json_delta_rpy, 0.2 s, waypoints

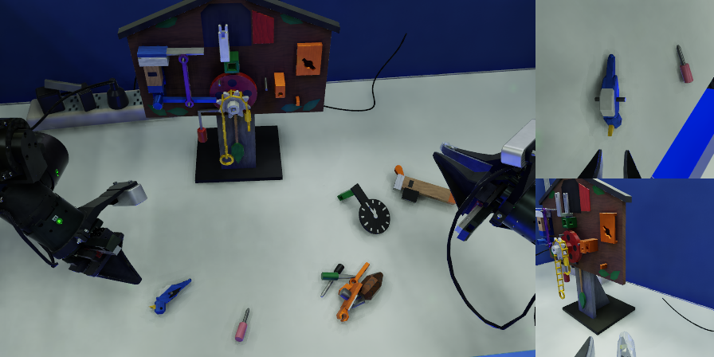R 370 -240 187, 77 63 8, 63 -77 0, 14. L 308 172 64, -18 -60 -78, -53 -61 59, 13. Camera -43 22 618, 68 -6 -73, -9 -100 0

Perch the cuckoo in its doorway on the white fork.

{"right": {"rotation": {"roll": 0.0, "pitch": -0.1, "yaw": 0.0}, "grip": 0.15}, "left": {"position": {"x": -0.2, "y": -4.9, "z": -7.7}, "rotation": {"roll": 0.0, "pitch": 0.0, "yaw": -0.5}, "grip": 0.27}}
